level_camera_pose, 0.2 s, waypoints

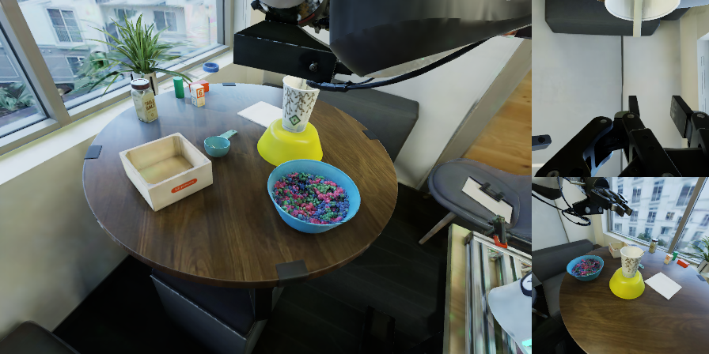R 83 96 517, 29 41 86, -95 -1 33, 36. Camera 396, 6 67 74, 100 -10 0
R521524379529541586405499533036

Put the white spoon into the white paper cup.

R521521378532541585406500535076
